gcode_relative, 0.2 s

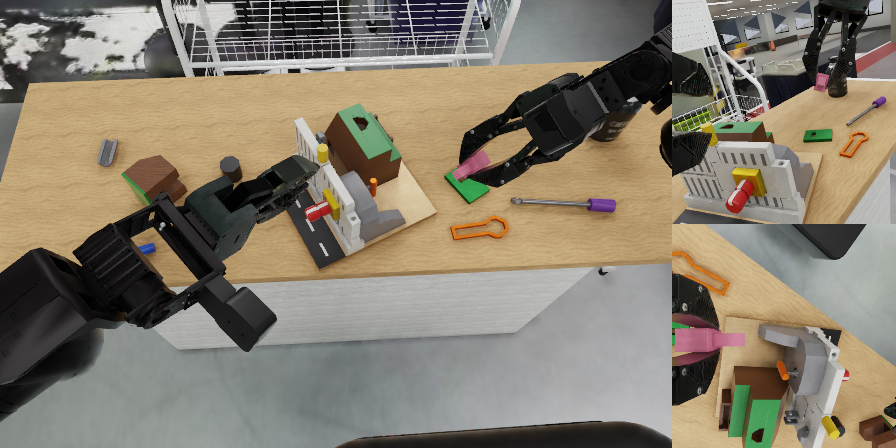R 507 -150 250, 11 49 -86, 80 47 37, 20. L 476 74 290, 64 -66 -39, -14 40 -91, 29. Camera 136 55 827, 45 -2 -89, -5 -100 0

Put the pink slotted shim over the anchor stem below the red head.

T1 G91 G1 X15.0 Y42.9 Z26.7 A9.7 B1.3 C-9.0 S0.0
T2 G91 G1 X8.8 Y-10.1 Z32.2 A10.7 B-8.6 C-7.0 S27.5
